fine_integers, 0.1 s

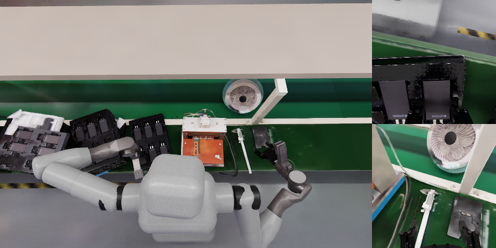R 263 -438 153, 76 32 -57, 38 -93 -1, 70. L 233 245 27, 0 0 -100, -25 97 0, 41. Camera -7 -34 1206, 36 1 -93, 0 -100 -1
26254,-43784,15310,-25758,-4939,-13520,7020,23280,24459,2709,3917,-31145,-71,4136

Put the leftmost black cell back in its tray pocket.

26254,-43784,15311,-25757,-4939,-13521,7020,23342,24447,2561,3930,-31176,-27,3052
